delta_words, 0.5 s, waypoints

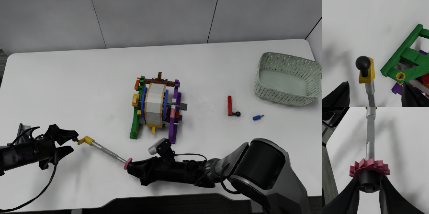R -97 803 182, -92 35 17, 37 71 60, 19. L -280 752 248, 58 68 46, 39 -72 57, 50. Camera 861, -2 90 43, 100 2 0

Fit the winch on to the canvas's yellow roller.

R close 19 L left 1 down 6 near 2 tipnear 1 ccw 2 tipright 1 open 1
